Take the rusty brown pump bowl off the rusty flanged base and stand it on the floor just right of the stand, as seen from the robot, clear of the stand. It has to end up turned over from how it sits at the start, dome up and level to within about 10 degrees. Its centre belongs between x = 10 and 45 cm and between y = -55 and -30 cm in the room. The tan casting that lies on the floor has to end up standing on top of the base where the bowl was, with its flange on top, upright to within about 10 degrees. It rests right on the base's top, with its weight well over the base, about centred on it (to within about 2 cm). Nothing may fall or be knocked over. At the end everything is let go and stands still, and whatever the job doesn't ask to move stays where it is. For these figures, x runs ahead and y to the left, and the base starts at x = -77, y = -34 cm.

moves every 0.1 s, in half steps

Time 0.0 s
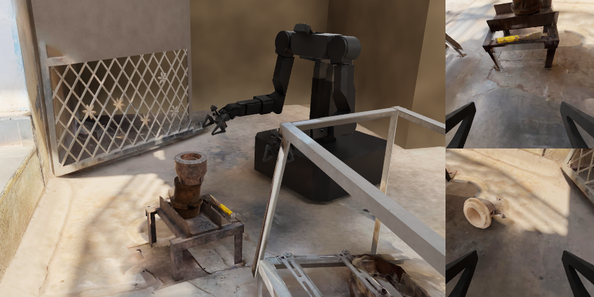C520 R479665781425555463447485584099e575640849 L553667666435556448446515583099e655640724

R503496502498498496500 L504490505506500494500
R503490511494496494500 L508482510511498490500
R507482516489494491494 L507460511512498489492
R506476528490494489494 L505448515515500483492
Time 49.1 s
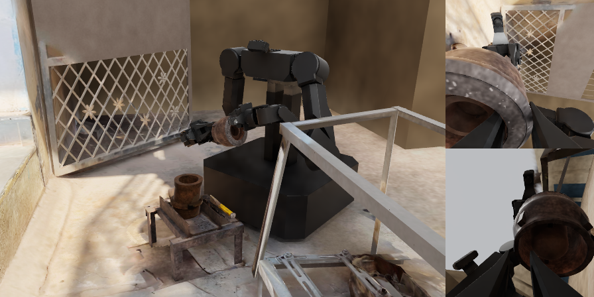C520 R491618652564450442540586470023e501653747 L507608641431526567482403518026e602636612

R498510507
R500508506
R501508504
R500506503
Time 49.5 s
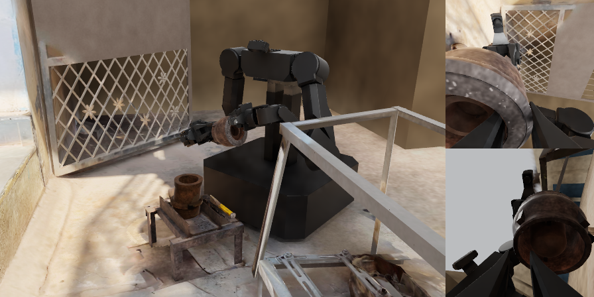C520 R491619653564450442540587470023e501653748 L507608641431526567482403518026e602636612

R500504503
R500504503
R501506501
R501506501
R501506501
R501506501
R501506501
R501504501
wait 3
R503496497497502503500
R507490496491502505500
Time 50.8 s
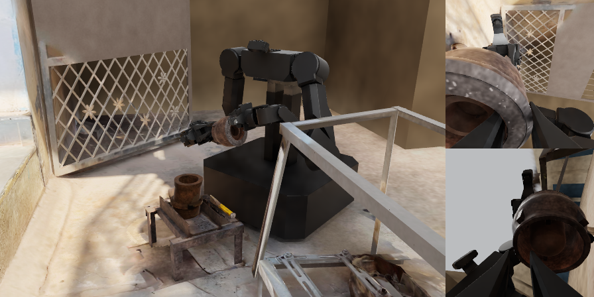C520 R491619653564450442540587469023e501653748 L507608641431526567482403518026e602636612

R516482491491502505500
R522476483491502505500
R528472480493498504500
R531472474496498501500
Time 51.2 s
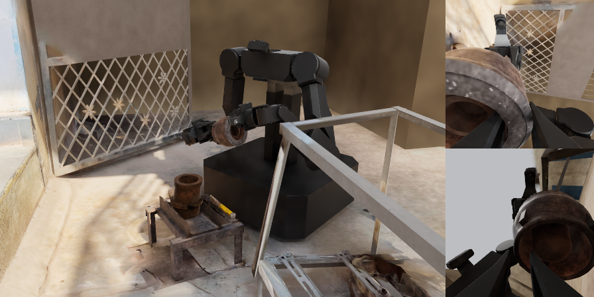C520 R493617652565451442536587467023e502653747 L507608641431526567482403518026e602636612

R519480482
R518478484493498501500
R518480481
R521476481
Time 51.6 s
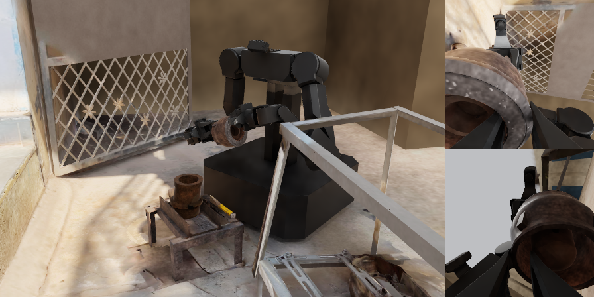C520 R496616650565451442537587467023e503653746 L507608641431526567482403518026e602636612

R515476484
R516476482
R519472477
R516474482494498503477
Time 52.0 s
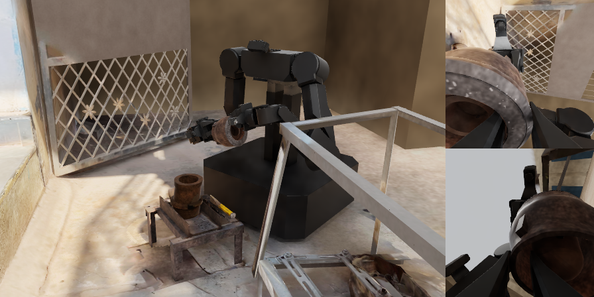C520 R498614648565451442537587467017e504654744 L507608640431526567481403518026e602636612

R510478488494498503477
R506488489496498501490
R507488490496498501491 L497498503
R506488489496498501491 L498498504
R506488489496498501491 L498498504
R506488489 L498498504
R506488489 L498498504
R506488489 L498498504
R506488489 L498498504
R506490489 L498498504
R507490490 L498498504
R507488490
R506490489
R507488490
R507490490 L498498504
R507490490
R507490490
R507490490
R507490490497498500514
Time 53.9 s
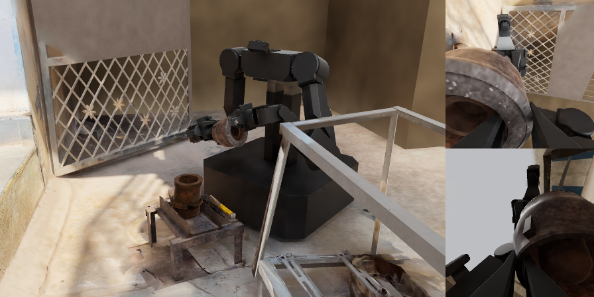C520 R498613648565451442536587467010e504654744 L507608640431526567481404519026e603636612

R506490489497498500511
R507488490496498501509
R502490493
R502492493
R502492493
R502492493
R503490492
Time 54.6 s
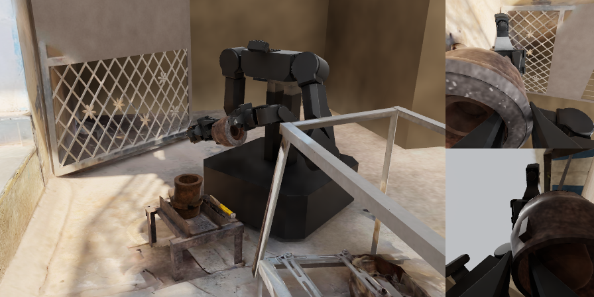C520 R499612647565450443536587466020e504654743 L506608641430526567482403518026e602636612

R503490492
R503492494
R502496496
R502496496
R500496497
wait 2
R500496497
hold
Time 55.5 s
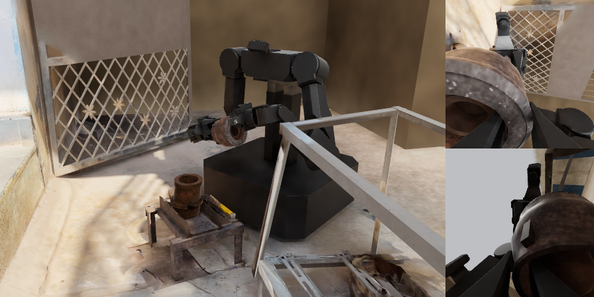C520 R499612647566450443536587466020e504654742 L506608641430526567482403518026e602636612

hold
hold
hold
hold
R500502500500500500480
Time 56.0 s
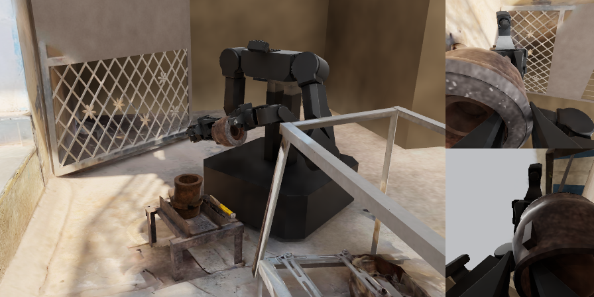C520 R499611646566450443536587466016e504654742 L507608640430526567482403518026e602636612

R500502500500500500480
R500502500500500500489
R500500500500500500489
R500500500501500499489
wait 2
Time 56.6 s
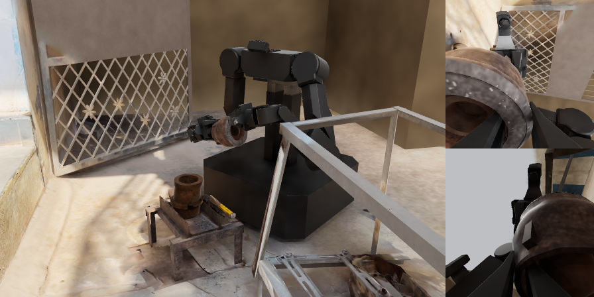C520 R499611646566450443536587466012e503654742 L507608640430526567482403518026e603637613

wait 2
R497490506503500506490 L497506503508500506490
R495480510507500513490 L494512505517500509490
R491468517509500522490 L487528509527498508490
R488456525509498527490 L478540512532498508490
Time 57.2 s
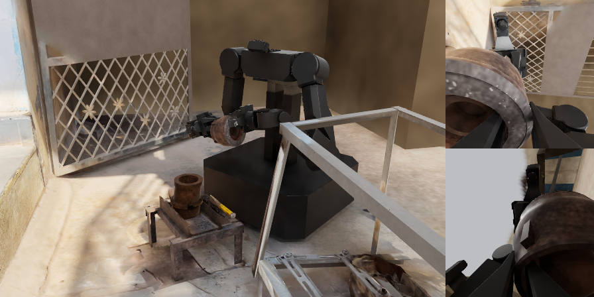C520 R498610647569461439531592475011e498652744 L506608641428514568492401511026e604640618

R487446528502498528490 L474550516532498506490
R487438531499498528490 L471562516533498500490
R489440532493498522490 L468566518526498493514e489534567
R489442535486496518490e473492497 L466564523520498490512e483528556
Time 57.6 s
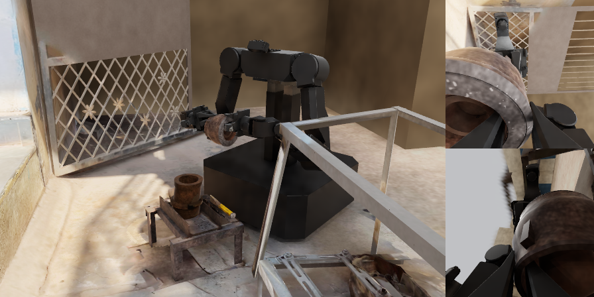C520 R494608651574476437520597486011e487649748 L501608644428497569504400500031e601646629

R486448538484496512490e489498497 L480560510516498485511
R477452534483502511490 L494562500512500481500
R464456541484502509490 L512562484509498481500
R453462549485502511490 L522560471509498481500
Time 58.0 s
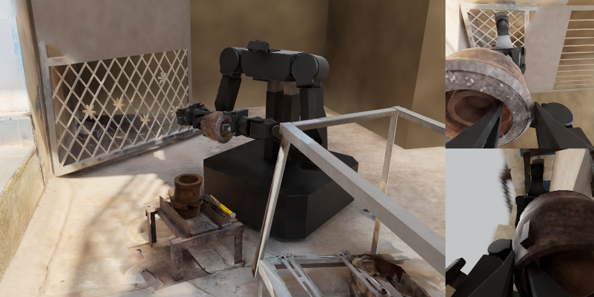C520 R489607656576477439518597485011e486648750 L501607645429493570506400497036e600647631

R440480544491502514490 L537564461509498478500
R432498535497504514490 L543560452508496479500
R438502524498504513490 L537558458509496481500
R434502520499504514490 L547554468509496481500
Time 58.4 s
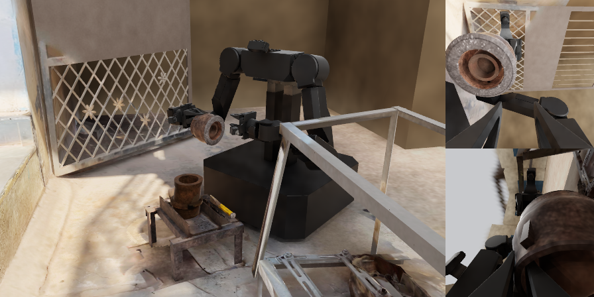C520 R479612662577484438512599489011e480644757 L509608639429494570504400496037e608646630

R431502520498502515490 L558552471509496483500
R427502518498504518490e442462526 L566552475508496482500e575492529
R420502519501506518490e436454531 L566546483506496483500
R425504522502502517490 L567540490508496485500
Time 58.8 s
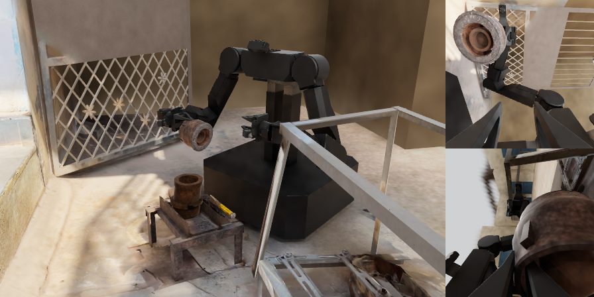C520 R467619666577495436503600495011e472638762 L521609635428494569503400494037e618644634

R431504517499500517490 L568542494508498485500
R430502513499502517490e443454517 L560542494508496485500
R426500514501502518490e433440521 L551540494508496485500
R420500519503502519490 L548538494508498485500
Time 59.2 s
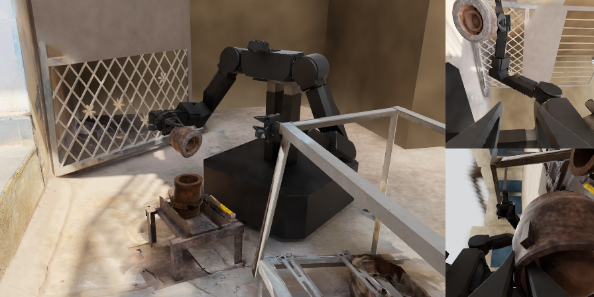C520 R456627669577505437495600502011e463630766 L532609635428494569503400494037e628642639

R419498515502504517490 L540538493508498485500
R423496514499502517490 L531540493508498485500
R421494515499502517490 L530538494509498486500
R417500513503504519490 L520538492509498486500
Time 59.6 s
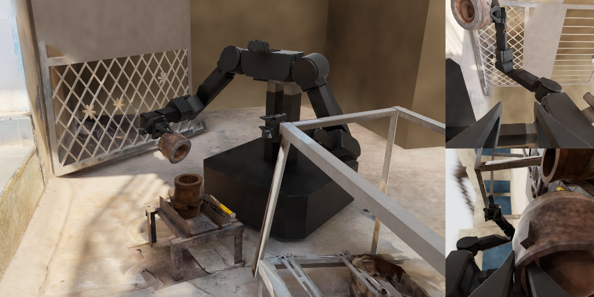C520 R444636673576516438486599509011e453620767 L537609635428494569504400495037e633640641

R419502512503504519490 L512538495508498485500
R422502509502504520490 L506538495508498485500
R423506505502504520490 L506538495508498485500
R426510502503506521490 L506538495509498486500
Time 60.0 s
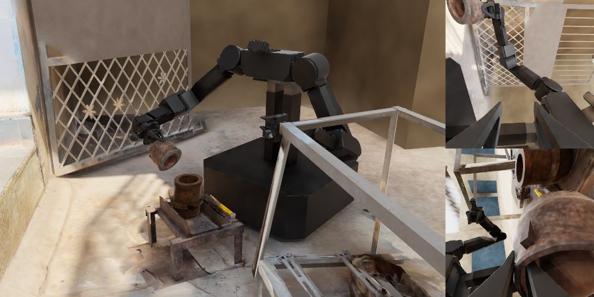C520 R435647676574530440477595518011e447613765 L537609635428494569504400495037e634640641

R428514501505506523490 L506538495509498486500
R436516496503506524490 L506538495509498483500e523488501
R445520485503504524490 L506538495509498483500e523488501
R453518478502504523490 L507540496508500485500
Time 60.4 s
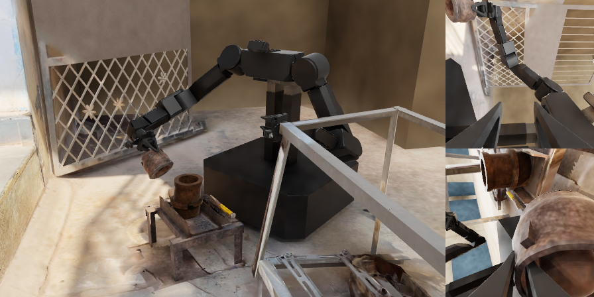C520 R426661679568548444463588531011e444612761 L537609635427494569504400495037e634639641

R466520469500504521490e477482466 L506540497509500486500
R475522466500502521490e476478468 L504540496511500485500
R479522468503498521490 L504540496511498485500
R477522469503502521490 L506540495511498485500
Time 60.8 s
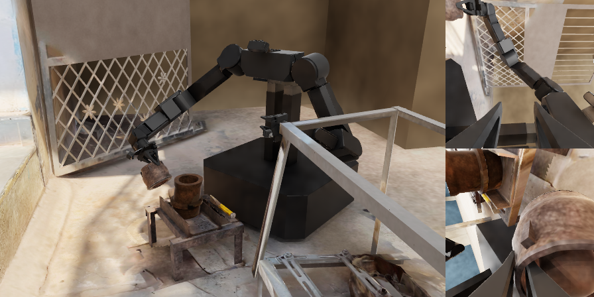C520 R427676677561561450453579539011e442612755 L537609635427494569504400496037e634639640

R483520461502504520490 L504540496511500485500
R489516456502500520490 L504540496511500485500
R492518453501500521490e490498468 L506538495511498485500
R494518449499500520490e492500467 L506538495511498485500
